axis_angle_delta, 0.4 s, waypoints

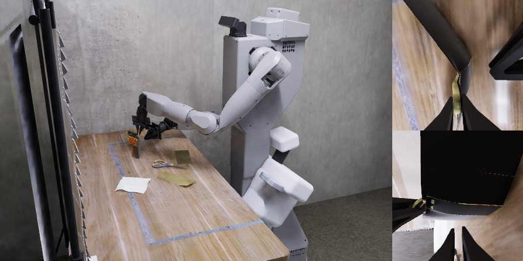R 528 -298 66, 86 46 -24, -13 -25 -96, 8. L 575 -276 112, 17 -18 -97, -97 11 -19, 9. Camera 957 1766 874, -32 -88 -34, -94 34 0

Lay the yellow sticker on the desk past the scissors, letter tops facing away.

right position: 2.7 0.4 -0.7; rotation: 0.80 0.42 0.43 4.0; gripper: 0.6
left position: -0.6 0.5 -1.2; rotation: 0.16 0.99 -0.02 2.7; gripper: 0.0
